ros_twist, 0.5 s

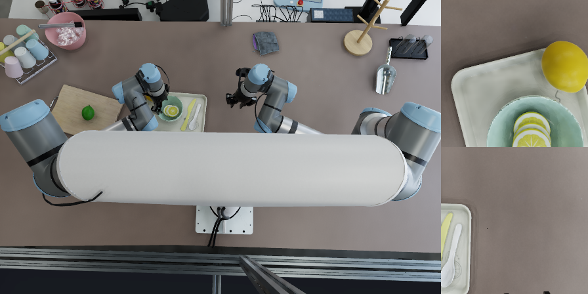R 423 -47 174, 0 22 -98, -1 -98 -22, 40. L 441 299 123, -1 0 -100, 95 -32 -1, 67. Camera -163 19 1561, 27 0 -96, 1 -100 0

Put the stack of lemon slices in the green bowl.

right_twist: {linear: {x: 0.000, y: 0.000, z: 0.000}, angular: {x: 0.00, y: 0.00, z: 0.00}}
right_gripper: {position: 0.040}
left_twist: {linear: {x: -0.084, y: 0.079, z: 0.048}, angular: {x: 0.00, y: 0.00, z: 0.00}}
left_gripper: {position: 0.067}
